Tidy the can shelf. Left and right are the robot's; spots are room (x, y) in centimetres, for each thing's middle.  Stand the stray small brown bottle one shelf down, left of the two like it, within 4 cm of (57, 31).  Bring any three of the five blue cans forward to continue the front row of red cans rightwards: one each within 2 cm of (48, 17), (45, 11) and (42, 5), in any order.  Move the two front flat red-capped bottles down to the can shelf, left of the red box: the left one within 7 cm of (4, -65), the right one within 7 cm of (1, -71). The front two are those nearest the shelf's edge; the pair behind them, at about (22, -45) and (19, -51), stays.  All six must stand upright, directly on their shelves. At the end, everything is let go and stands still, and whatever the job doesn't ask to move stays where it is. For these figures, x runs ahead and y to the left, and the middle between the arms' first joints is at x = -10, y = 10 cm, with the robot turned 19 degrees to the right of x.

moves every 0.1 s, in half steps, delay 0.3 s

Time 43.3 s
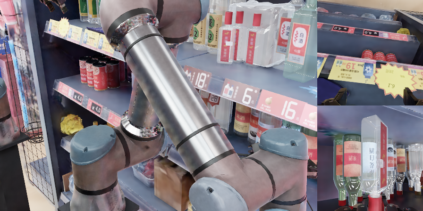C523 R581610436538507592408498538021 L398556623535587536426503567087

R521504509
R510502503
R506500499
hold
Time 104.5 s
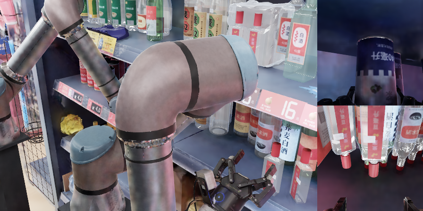C523 R562613434564446555435500576087 L501631644529531591405500530061

L500464500
L500466500
L501478498
L500486497
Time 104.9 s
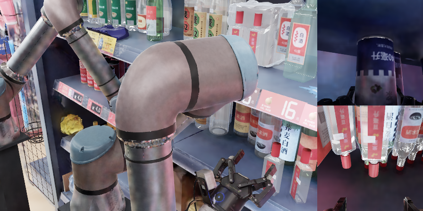C523 R562613434564446555435500576087 L501630644528531591405500530061

L500490497
L500496497
hold
hold
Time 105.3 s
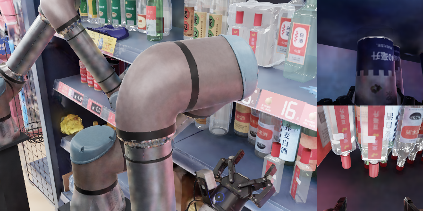C523 R562613434564446555435500576087 L501626644528531591404500529061

L500504500
L500504500
L499504502
L499504502
L499504502
L500504500
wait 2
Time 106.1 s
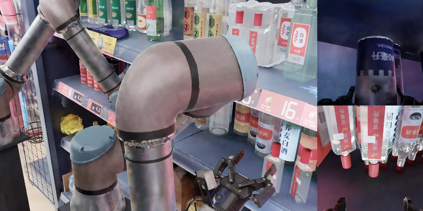C523 R562613434564446555435500576087 L501626644528531591404500529061

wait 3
L491500492
L462500471500496500490
L424498445500492500490
L385492420504488498490
L357488410507488498490
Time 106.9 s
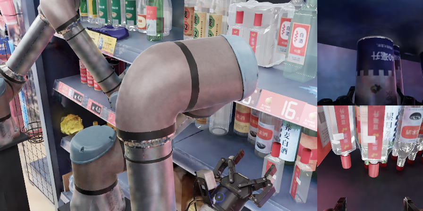C523 R562613434564446555435500576087 L500626644528531591404500529061

L351486413511490496490
L371484429511492496490
L409486453508496496490
L444490474505498497490
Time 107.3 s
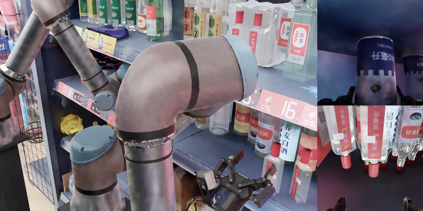C523 R562613434564446555435500576087 L489626635524531592403499525061

L470492486
L485494493
L493496496
L497496497
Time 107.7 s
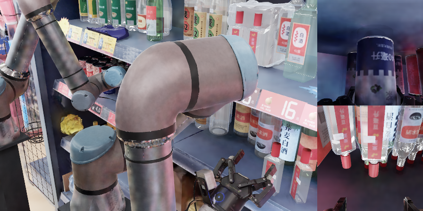C523 R562613434564446555435500576087 L476625629522527594403500523061

hold
hold
hold
hold
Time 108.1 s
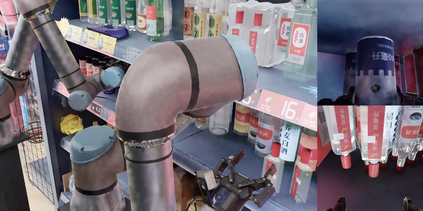C523 R562613434564446555435500576087 L475625628522527594403500523061

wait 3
L495502496499498502490
L488504490497496500490
L477504481494496501490
L464508475494494501490
L451510472493492502490
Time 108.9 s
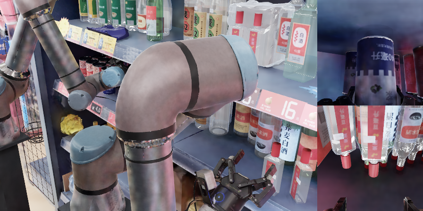C523 R562613434564446555435500576087 L475625628522526594403500523061

L437510469493490502490
L426510470493488502490
L418508473496488502490
L414508475497488500490
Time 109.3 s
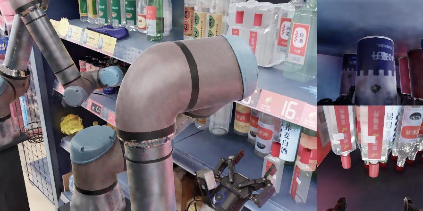C523 R562613434564446555435500576087 L471625625520529594402500521061

L417506481499488502490
L426504485500490500490
L442504491500492500490
L460502495
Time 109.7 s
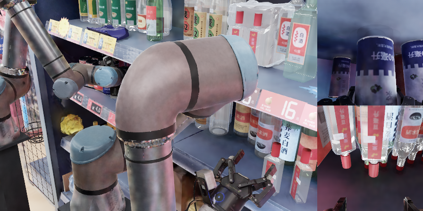C523 R562613434564446555435500576087 L462626622515531594401500516061

L476502498
L486502498
L493502499
L496502499
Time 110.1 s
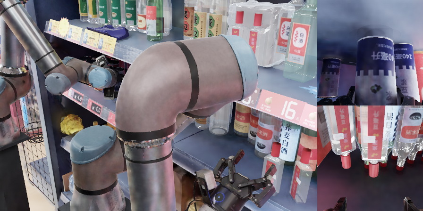C523 R562613434564446555435500576087 L455626621512531594401500512061

hold
hold
hold
hold
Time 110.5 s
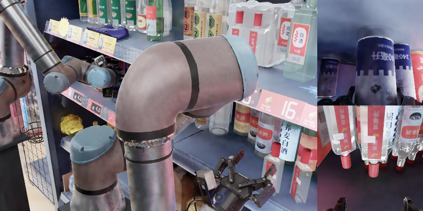C523 R562613434564446555435500576087 L454626621511531594401500512061

hold
L501508508
L503518515
L503520518
L502520520
L502518517
L500512513500500500514
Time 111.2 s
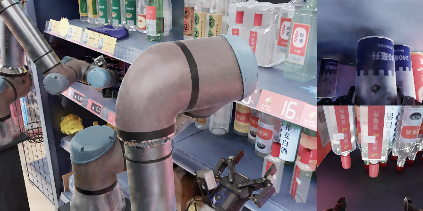C523 R562613434564446555435500576087 L454627621511531594401500512061

L501508508500500500512
L501504506500500500512
L499502504502500501512
L500502503502500501512
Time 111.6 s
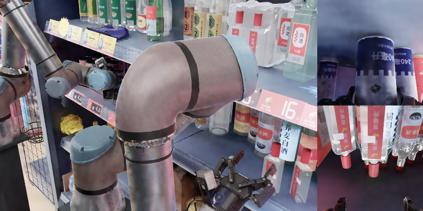C523 R562613434564446555435500576087 L454630623511531594401500512061

hold
hold
hold
hold
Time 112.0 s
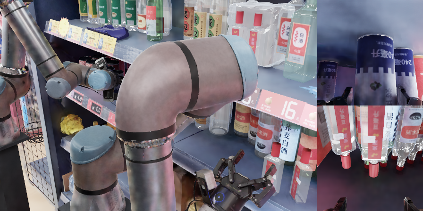C523 R562613434564446555435500576087 L454630623511531594401500512073

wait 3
L495472459
L491448420
L491448420
L491456435
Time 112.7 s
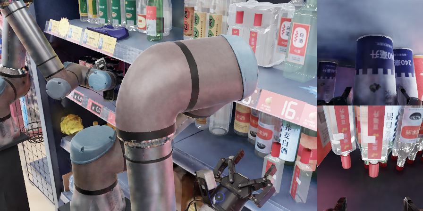C523 R562613434564446555435500576087 L454630623511531595401500512073

L492472462
L495484481
L498492490
L498496496
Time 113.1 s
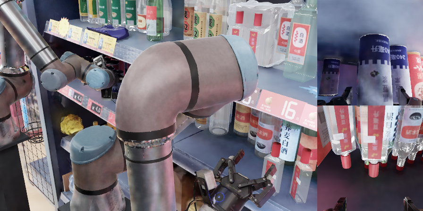C523 R562613434564446555435500576087 L453625615511531595401500512073

hold
hold
L502502504
L502504504
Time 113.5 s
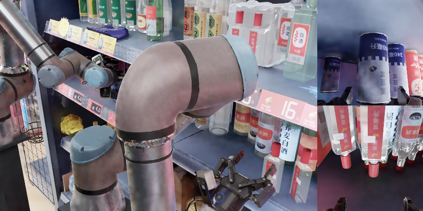C523 R562613434564446555435500576087 L453623613511531595401500512073

L500504503
L500504503
hold
hold
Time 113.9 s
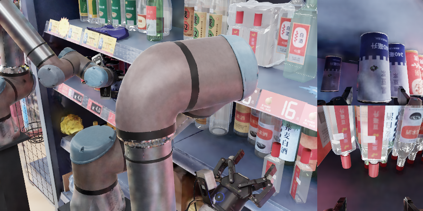C523 R562613434564446555435500576087 L453623613511531594401500512073

hold
hold
hold
hold
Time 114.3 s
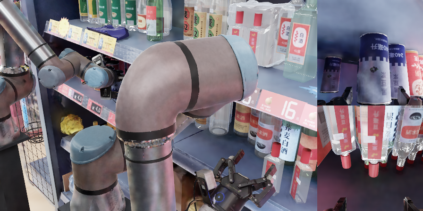C523 R562613434564446555435500576087 L453624614511531595401500512073

L516502477498506499500
L558508418496518499500
L604518337492534501500
L636528262489546504500
L614524291490540502500
L606526273492542504500
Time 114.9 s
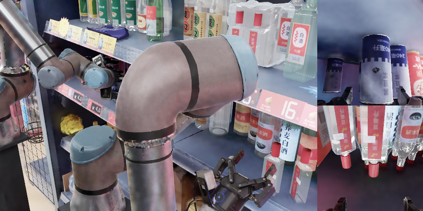C523 R562613434564446555435500576087 L455624610514531594401500514073

L579522308493534502500
L555516359496526502500
L533512408496516502500
L517506449497508500500
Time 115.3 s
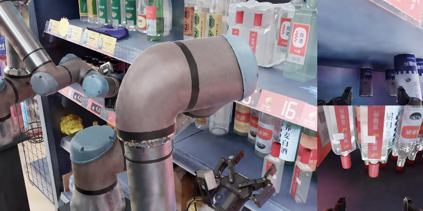C523 R562613434564446555435500576087 L470627585529535589405500531073

L509504474
L505502488
L502502494
hold
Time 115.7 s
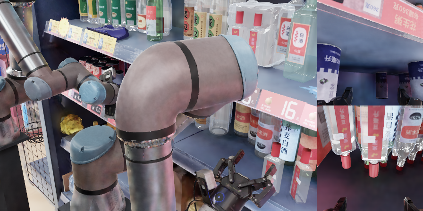C523 R562613434564446555435500576087 L475628572536536586408500539073

hold
hold
hold
hold
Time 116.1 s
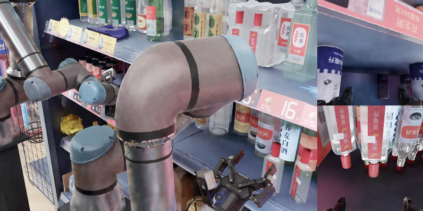C523 R562613434564446555435500576087 L475629570537537585408500539073

L524496484503502500500
L574494442507506498500
L624496401511510496500
L635498388512512495500
L609500409509510495500
L572502438507508498500
L539502465504504498500
L520500483
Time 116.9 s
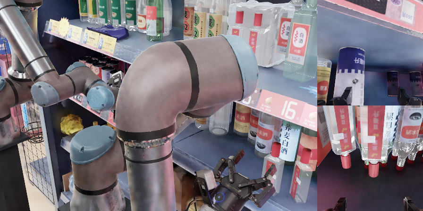C523 R562613434564446555435500576087 L487628561540533585409500542073

L509500492
L504500498
hold
hold
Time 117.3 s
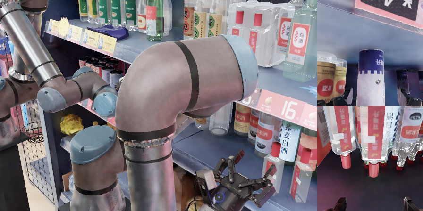C523 R562613434564446555435500576087 L493628556542531585410500544073

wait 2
L504502511500500500509
L511502522500500500509
L514504533500500500509
L519506539500502500509
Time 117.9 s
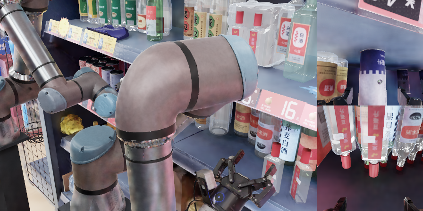C523 R562613434564446555435500576087 L494628555542531585410500544073

L521506544500502500505
L521506544
L518504538
L518504538
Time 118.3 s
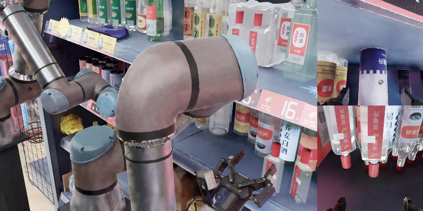C523 R562613434564446555435500576087 L496629558543531585411500545082

L517504535
L517506535
L517506535
L516506534
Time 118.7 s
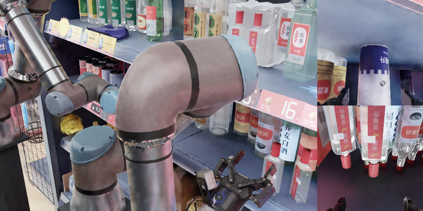C523 R562613434564446555435500576087 L498629563543531585411500545082

L514504530
L513504529
L511504525
L509504523
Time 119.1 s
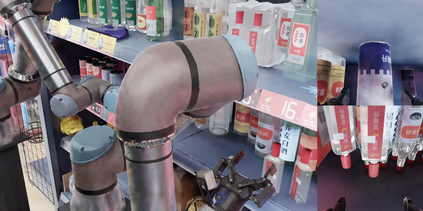C523 R562613434564446555435500576087 L500630567543531585411500545082

L509504520
L509502518
L507502514500502500460
L505500509500502500460
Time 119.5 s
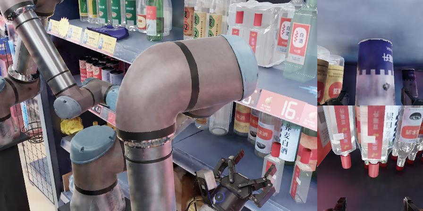C523 R562613434564446555435500576087 L502630570543531585411500545082

L503500505500502500460
L499500504
L499500502500500500460
L499500502500500500460
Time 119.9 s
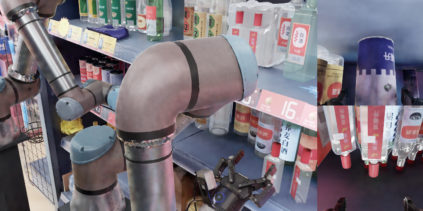C523 R562613434564446555435500576087 L503630571544531584411500546078

L499484502500500500460
L499466502500500500460
L500466500
L500468500
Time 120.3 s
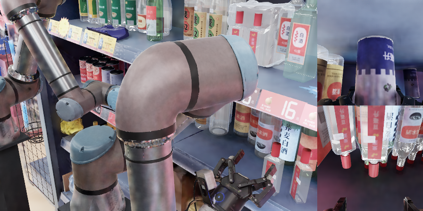C523 R562613434564446555435500576087 L503630572544531584411500546061

L501478498
L501486498
L501490498
L501494498
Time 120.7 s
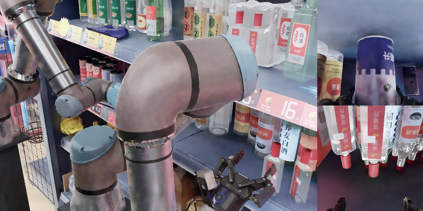C523 R562613434564446555435500576087 L502627572544531584411500546061

L501494498
L501496498
hold
hold
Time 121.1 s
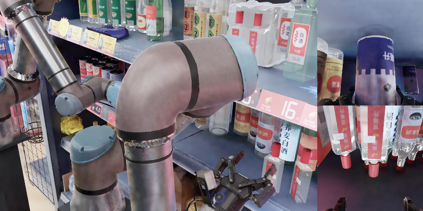C523 R562613434564446555435500576087 L502626572544531584411500546061

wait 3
L492502509499496502490
L469504537499490502490
L436506577499480502490
L395508620499468502490
L355508653499458502490
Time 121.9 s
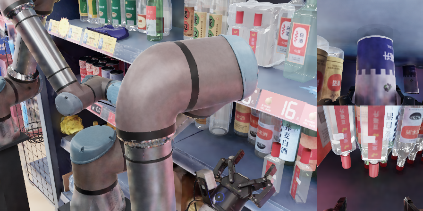C523 R562613434564446555435500576087 L502626572544531584411500546061

L324508668499450502490
L309504667500450500490
L316500649503452500490
L349498616503462500490
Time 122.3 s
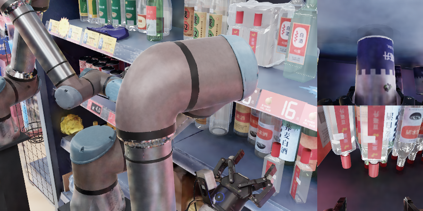C523 R562613434564446555435500576087 L492627584534532589407500536061

L394498578503474500490
L435500547502484501490
L464500525502492501490
L481502513
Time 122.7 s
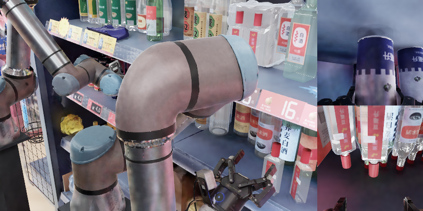C523 R562613434564446555435500576087 L471627602516531594401500517061

L491502508
L493502505
L497502503
hold
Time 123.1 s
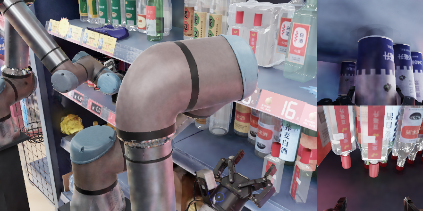C523 R562613434564446555435500576087 L466627606512531594401500512061

hold
hold
hold
L502508507
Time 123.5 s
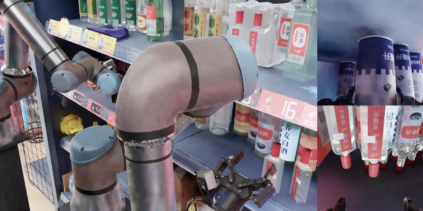C523 R562613434564446555435500576087 L465627606511531595401500512061

L503518515
L502520517
L502520517
L501516514
L501512511500500500514
L502508507500500500512
L502504504500500500512
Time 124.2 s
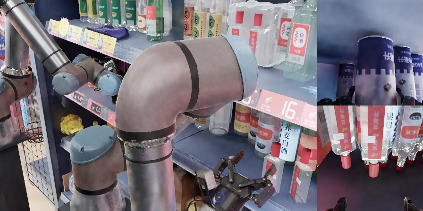C523 R562613434564446555435500576087 L465629608511531594401500512061

L500502503500500500512
L500502500500500500512
hold
hold
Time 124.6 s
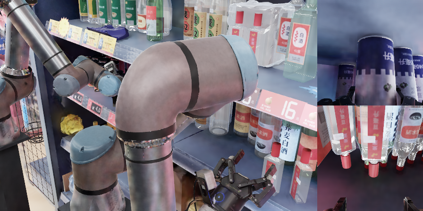C523 R562613434564446555435500576087 L465630609511531594401500512067

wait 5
L499500489
L496498476
L495498465
L496496458
L499496463
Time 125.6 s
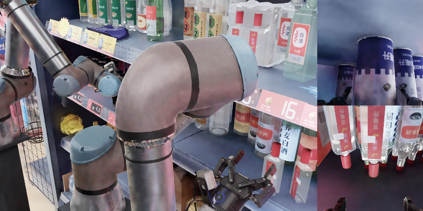C523 R562613434564446555435500576087 L465630609511531595401500512073

L498496462
L498496459
L497496456
L496496455
